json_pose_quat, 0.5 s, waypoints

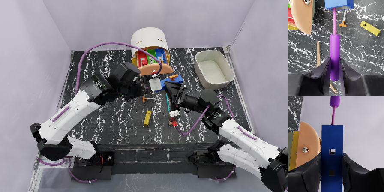R 243 -54 305, 39 92 -1, -1 1 100, 32. L 221 75 320, 50 -47 -73, -86 -23 -45, 16. Camera -178 25 951, 50 2 -86, 0 -100 -3
{"right": {"position": [0.243, -0.054, 0.305], "rotation": [0.145, 0.140, 0.696, 0.690], "gripper": 0.032}, "left": {"position": [0.221, 0.075, 0.320], "rotation": [0.006, 0.691, -0.622, 0.368], "gripper": 0.016}}

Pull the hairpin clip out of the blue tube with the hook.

{"right": {"position": [0.242, -0.054, 0.306], "rotation": [0.147, 0.149, 0.693, 0.690], "gripper": 0.000}, "left": {"position": [0.216, 0.086, 0.317], "rotation": [0.001, 0.692, -0.631, 0.351], "gripper": 0.000}}
